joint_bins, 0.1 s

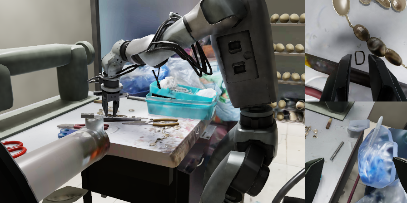R joints -31 -45 -30 -22 -11 76 80, 312 -262 219, 73 35 -59, 43 -90 -1, 82. L joints -73 18 -41 47 -12 67 -34, 358 83 17, 19 -17 -97, -68 -74 0, 19. Camera -154 808 311, 43 -86 -28, -90 -44 0

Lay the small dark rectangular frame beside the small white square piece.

128 128 128 128 128 128 128 255 128 128 128 129 128 127 128 52
